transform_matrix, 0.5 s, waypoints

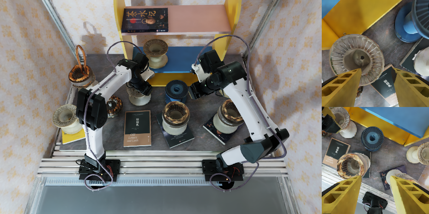R 271 -174 282, 35 16 -92, 43 -90 0, 56. L 386 98 129, 19 -15 -97, -58 -81 1, 59. Camera -177 -13 949, 48 1 -87, 0 -100 -1
right matrix: 0.830 0.431 0.353 0.271 0.398 -0.902 0.164 -0.174 0.390 0.004 -0.921 0.282; gripper: 0.056
left matrix: 0.790 -0.581 0.194 0.386 -0.562 -0.814 -0.148 0.098 0.244 0.007 -0.970 0.129; gripper: 0.059

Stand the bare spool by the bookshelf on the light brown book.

right matrix: 0.830 0.437 0.346 0.272 0.403 -0.899 0.169 -0.175 0.385 -0.001 -0.923 0.282
left matrix: 0.795 -0.570 0.207 0.398 -0.549 -0.822 -0.152 0.088 0.257 0.007 -0.966 0.085; gripper: 0.058
